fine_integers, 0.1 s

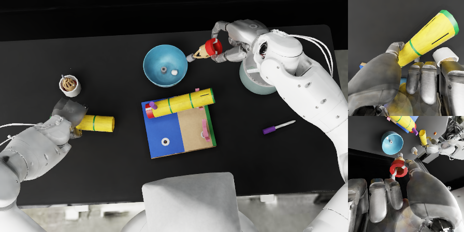R 575 -140 286, 6 49 -87, -98 17 3, 45, tips -59 -64 200, -56 -121 200, -30 -76 98, -10 -80 92, 9 -86 81. L 473 300 47, 5 14 -99, 98 -18 3, 45, tips -49 70 195, -50 126 196, -25 80 96, -5 82 91, 13 87 82. Camera 124 27 1283, 26 -3 -96, -11 -99 0
57502,-13982,28609,-17441,20929,4915,4499,-5921,-6446,20009,-5647,-12147,19959,-3011,-7609,9822,-987,-7999,9162,909,-8606,8101,47341,30047,4678,-23526,-19615,-1986,4526,-4918,6952,19517,-4956,12611,19596,-2488,7998,9644,-496,8181,9145,1344,8708,8150

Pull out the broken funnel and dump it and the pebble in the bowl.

57493,-13990,28613,-17443,20932,4917,3733,-5922,-6442,20010,-5645,-12142,19959,-3008,-7605,9827,-987,-8000,9162,909,-8607,8101,47352,30045,3324,-23541,-19606,-1994,3659,-4914,6948,19518,-4952,12603,19594,-2482,7990,9654,-494,8177,9149,1344,8708,8150
